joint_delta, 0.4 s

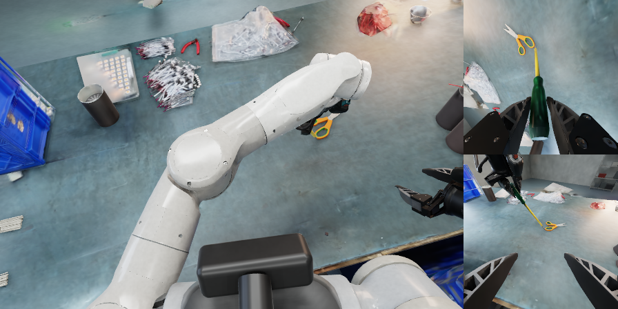R joints -131 -62 166 -130 19 50 77, 254 -401 283, 75 32 -59, 39 -92 0, 82. L joints -10 -115 2 -39 11 48 -89, 492 -181 282, 36 11 -93, -90 29 -31, 26. Camera 1 4 914, 53 1 -85, -10 -99 -8

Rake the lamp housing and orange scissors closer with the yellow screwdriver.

L391546658458187494495474
